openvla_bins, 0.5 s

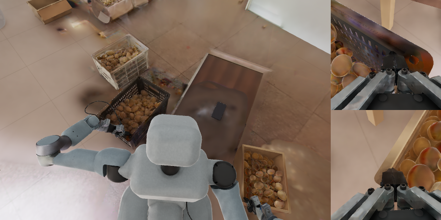R 518 583 1214, -21 -7 97, 93 -32 18, 0. L -251 182 1338, 76 34 56, -2 86 -50, 0. Camera 1520, 1 -50 -86

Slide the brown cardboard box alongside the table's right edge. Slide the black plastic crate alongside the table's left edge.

152 126 126 130 141 130 0 106 112 139 134 118 125 0
